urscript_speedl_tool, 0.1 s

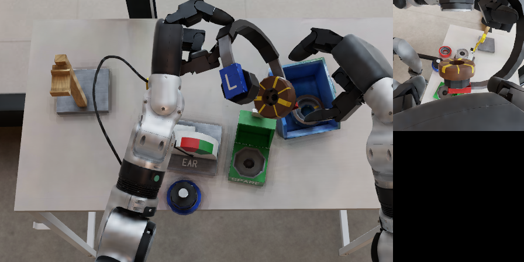R 150 740 336, -79 60 -10, -19 -10 98, 79, tips -30 39 129, -32 130 126, -56 47 56. L 47 695 403, 96 -8 27, -28 -38 88, 9, tips 9 70 123, 6 83 127, 44 34 51. Camera 1029, 0 94 34, 100 0 0

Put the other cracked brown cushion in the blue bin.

speedl(in_tool([-0.004, -0.003, 0.054, -0.01, -0.09, 0.03]), a=5) # right
rq_move(31) # right
set_thumb([0.000, 0.000, 0.000]) # right
set_index([0.000, 0.000, 0.000]) # right
set_middle([0.000, 0.000, 0.000]) # right
speedl(in_tool([0.000, 0.000, 0.000, 0.00, 0.00, 0.00]), a=5) # left
rq_move(255) # left
set_thumb([0.000, 0.000, 0.000]) # left
set_index([0.000, 0.000, 0.000]) # left
set_middle([0.000, 0.000, 0.000]) # left
